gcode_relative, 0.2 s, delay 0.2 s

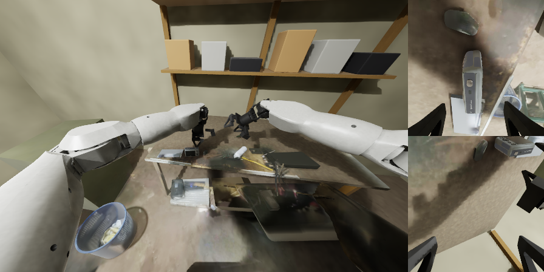R 722 -99 212, 33 59 -74, -21 81 55, 84. L 698 108 119, -2 14 -99, -100 -6 1, 60. Base. Camera 154 61 595, 79 0 -61, 0 -100 0

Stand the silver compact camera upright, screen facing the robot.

T1 G91 G1 X0.0 Y0.0 Z0.0 A0.0 B0.0 C0.0 S84.7
T2 G91 G1 X0.2 Y0.0 Z2.9 A0.0 B0.0 C0.0 S60.2
